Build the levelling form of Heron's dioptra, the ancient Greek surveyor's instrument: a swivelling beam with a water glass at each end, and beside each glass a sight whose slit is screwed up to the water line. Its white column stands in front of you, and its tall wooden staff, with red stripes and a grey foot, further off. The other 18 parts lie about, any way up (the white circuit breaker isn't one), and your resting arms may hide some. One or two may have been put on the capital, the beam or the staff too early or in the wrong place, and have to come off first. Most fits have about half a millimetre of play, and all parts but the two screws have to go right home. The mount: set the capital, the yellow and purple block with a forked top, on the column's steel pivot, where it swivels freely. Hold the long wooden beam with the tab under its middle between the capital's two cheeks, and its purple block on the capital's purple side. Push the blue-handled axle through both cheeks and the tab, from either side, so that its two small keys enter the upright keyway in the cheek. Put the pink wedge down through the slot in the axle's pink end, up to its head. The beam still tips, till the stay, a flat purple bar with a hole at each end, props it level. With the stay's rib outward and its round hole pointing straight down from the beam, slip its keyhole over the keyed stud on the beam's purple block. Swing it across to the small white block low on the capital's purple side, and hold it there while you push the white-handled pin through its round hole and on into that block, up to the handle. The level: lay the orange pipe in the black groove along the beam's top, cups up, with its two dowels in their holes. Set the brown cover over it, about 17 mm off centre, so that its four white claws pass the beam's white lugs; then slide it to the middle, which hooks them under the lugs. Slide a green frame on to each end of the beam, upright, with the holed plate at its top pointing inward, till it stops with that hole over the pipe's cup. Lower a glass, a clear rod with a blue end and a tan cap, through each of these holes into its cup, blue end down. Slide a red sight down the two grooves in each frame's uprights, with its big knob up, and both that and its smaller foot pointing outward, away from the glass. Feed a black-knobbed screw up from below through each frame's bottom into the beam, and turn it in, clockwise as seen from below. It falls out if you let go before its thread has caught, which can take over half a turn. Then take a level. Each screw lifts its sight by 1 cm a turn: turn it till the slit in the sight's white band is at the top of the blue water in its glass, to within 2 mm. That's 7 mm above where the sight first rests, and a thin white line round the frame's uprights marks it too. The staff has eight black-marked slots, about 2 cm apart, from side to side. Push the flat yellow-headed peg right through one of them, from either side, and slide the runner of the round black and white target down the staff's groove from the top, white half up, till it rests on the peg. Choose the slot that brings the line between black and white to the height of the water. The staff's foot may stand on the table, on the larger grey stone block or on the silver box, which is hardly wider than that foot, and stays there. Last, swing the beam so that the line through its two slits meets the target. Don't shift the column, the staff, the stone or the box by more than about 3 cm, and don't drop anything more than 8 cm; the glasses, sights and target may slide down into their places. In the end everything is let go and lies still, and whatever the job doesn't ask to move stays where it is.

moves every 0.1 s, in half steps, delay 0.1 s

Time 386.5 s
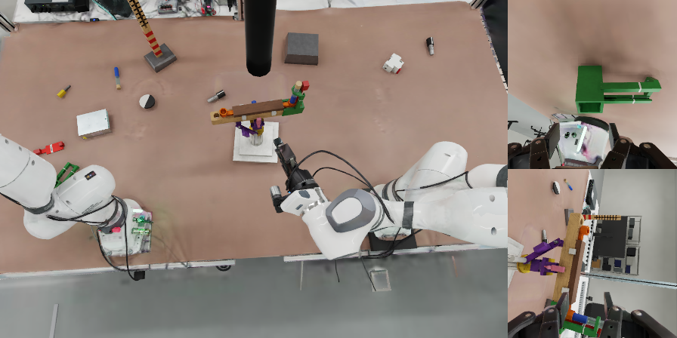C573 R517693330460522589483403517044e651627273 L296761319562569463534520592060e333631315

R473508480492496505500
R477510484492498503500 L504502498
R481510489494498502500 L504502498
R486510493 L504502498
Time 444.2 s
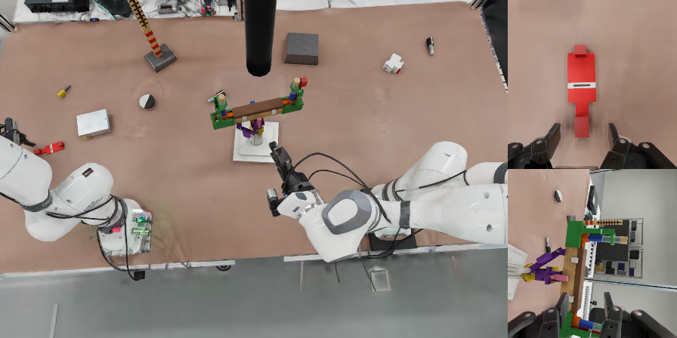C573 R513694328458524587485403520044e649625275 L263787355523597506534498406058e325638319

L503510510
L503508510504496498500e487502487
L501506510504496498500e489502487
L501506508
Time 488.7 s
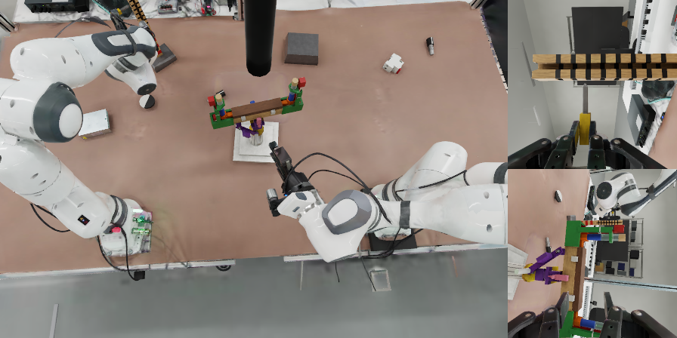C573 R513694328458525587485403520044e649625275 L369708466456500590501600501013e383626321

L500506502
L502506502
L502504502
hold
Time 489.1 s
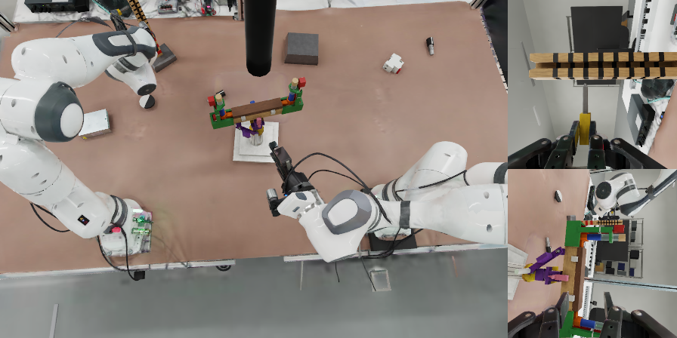C573 R513694328458525587485403520044e649625275 L369708466456500590501600500013e383626322

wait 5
L500500502
L502500504
L502500504
L500502504
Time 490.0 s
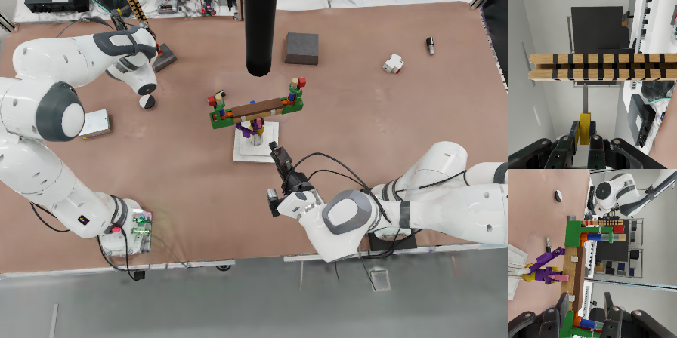C573 R513694328458525587485403520044e649625275 L369708466456500590500600501013e383627322

hold
hold
hold
hold
hold
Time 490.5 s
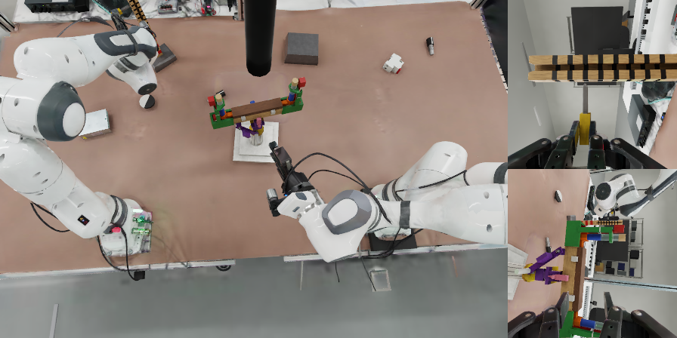C573 R513694328458525587485403520044e649625275 L369708467456499590500600501013e384627322

hold
L500502500
L502502502498502500490
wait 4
L502500504
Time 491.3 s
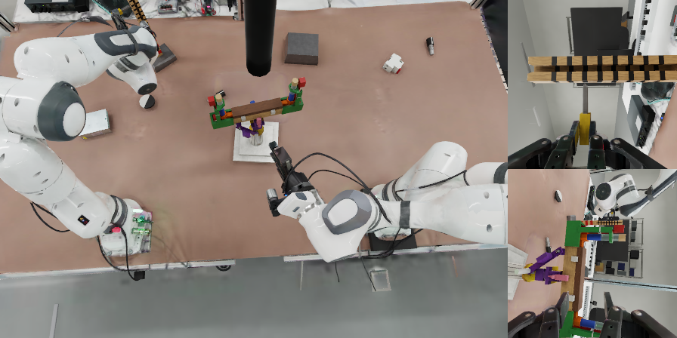C573 R513694328458525587485403520044e649625275 L369709467456500590500600500013e384627322

L504498504
L506498506
L508500507
L507500508
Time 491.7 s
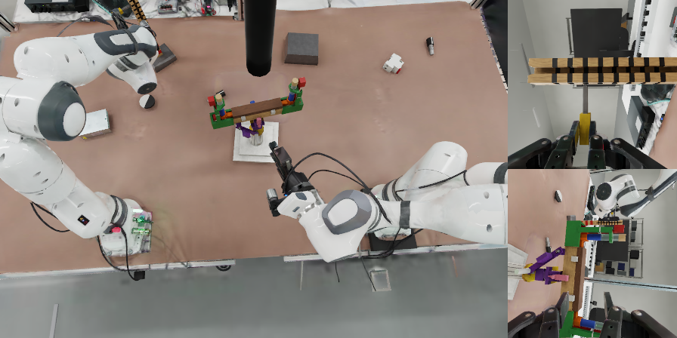C573 R513694328458525587485403520044e649625275 L370708467457500590501600500013e384627323

L507502508
L508502507
L506502502
L504502500
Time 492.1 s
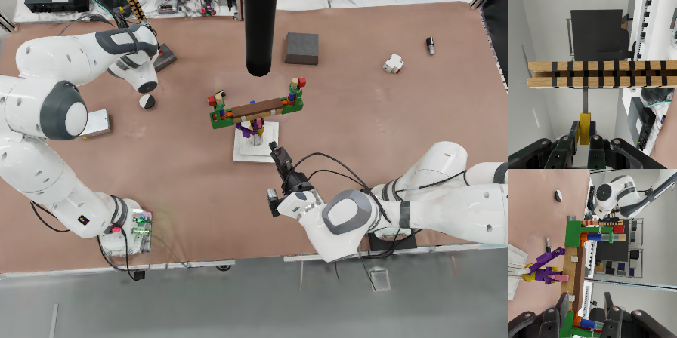C573 R513694328458525587485403520044e649625275 L370708468457500590500600500013e384627323

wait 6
L506500502
L511500509
L515500511
L519500515
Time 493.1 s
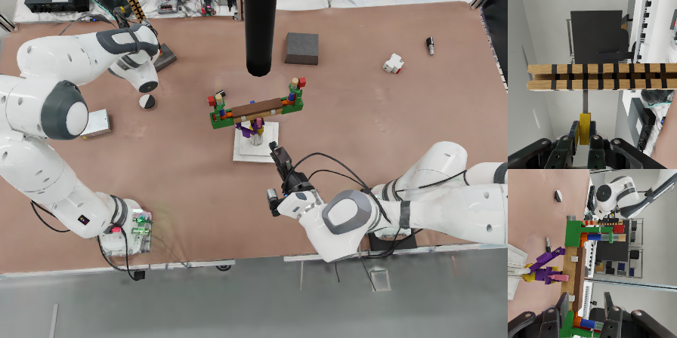C573 R513694328458525587485403520044e649625275 L371708469458500591500600500013e385628324

L521500515
L521500515
L519500515
L519500515
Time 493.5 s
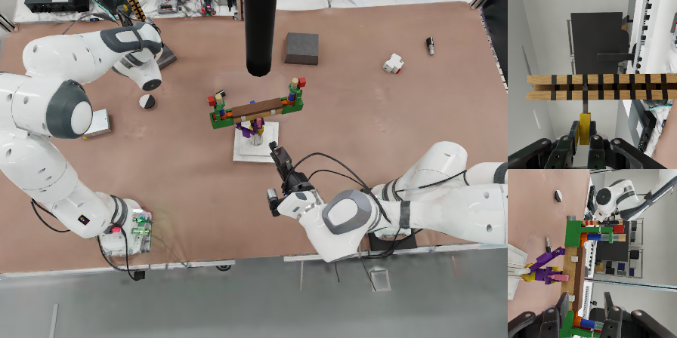C573 R513694328458525587485403520044e649625275 L374708471458500591500600500013e386629325

L519500515
L519500515
L513500511
L508500507
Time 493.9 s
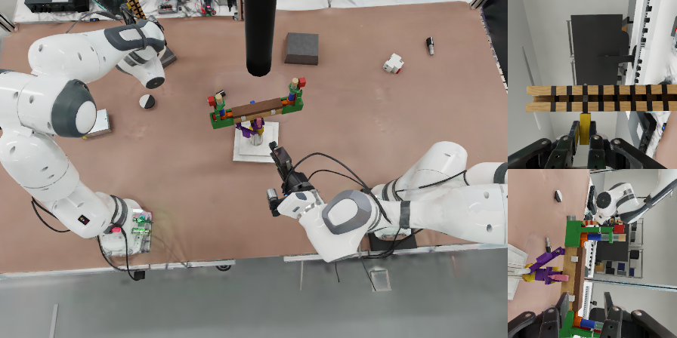C573 R513694328458525587485403520044e649625275 L377708474458500591500600501013e387630327

L504500504
L504500504
L504500504
L504500504
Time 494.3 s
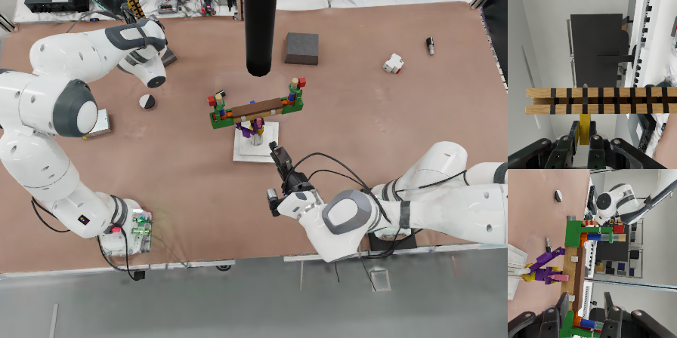C573 R513694328458525587485403520044e649625275 L377709474457500590500600500013e388630327

L504500504
L504500504
L502500504
hold
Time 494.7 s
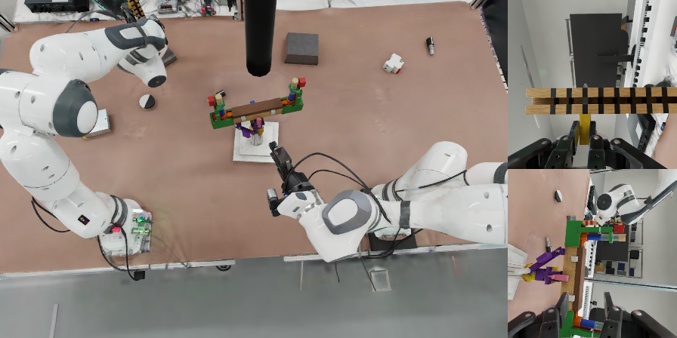C573 R513694328458525587485403520044e649625275 L377708474457500590500600500013e388630327

hold
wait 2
L500500500500500500526
L500500500500500500526
L500500500500500500526
